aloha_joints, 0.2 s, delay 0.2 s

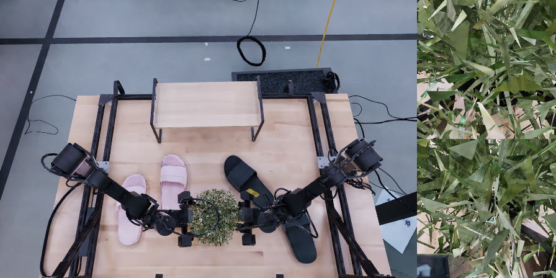R joints 33 107 41 30 28 19, -164 -51 67, 1 86 -51, 100 -1 1, 27. L joints -31 110 46 28 -30 -19, -165 34 73, 5 -87 -49, -100 -5 -1, 69. Camera -293 3 1050, 40 1 -92, 0 -100 -2
[-0.547, 1.913, 0.795, 0.493, -0.529, -0.330, 0.86, 0.576, 1.866, 0.718, 0.521, 0.490, 0.323, 0.34]

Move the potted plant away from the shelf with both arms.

[-0.544, 1.921, 0.800, 0.506, -0.530, -0.342, 0.78, 0.574, 1.875, 0.726, 0.543, 0.497, 0.330, 0.33]
